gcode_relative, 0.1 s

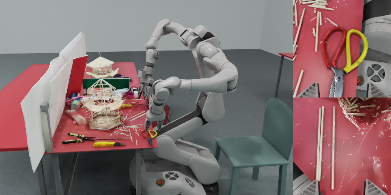R 370 -155 105, 24 25 -94, 71 -71 0, 59. L 355 336 92, 6 -46 -89, -99 -14 0, 64. Camera 539 1788 822, -10 -93 -34, -99 10 0

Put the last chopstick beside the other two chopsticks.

T1 G91 G1 X0.8 Y-2.0 Z0.8 A0.2 B-0.3 C-0.2 S65.6
T2 G91 G1 X0.0 Y0.0 Z0.0 A0.0 B0.0 C0.0 S65.9
